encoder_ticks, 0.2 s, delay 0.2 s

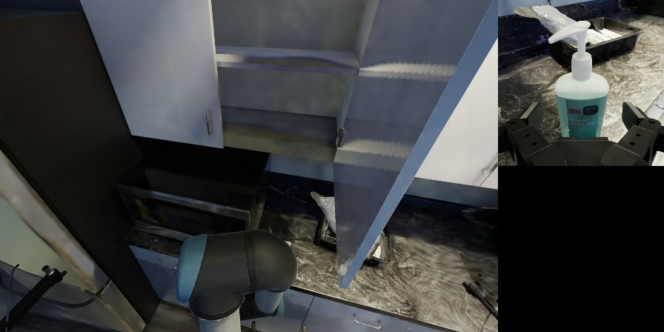R joints -169 -67 149 -212 -146 44, 395 2 138, 51 -75 -42, -83 -56 0, 85. Camera -80 84 992, 78 5 -62, 6 -100 0
120,1287,3740,-369,388,2551,85

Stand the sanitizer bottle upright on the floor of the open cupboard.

92,1354,3733,-458,406,2515,85
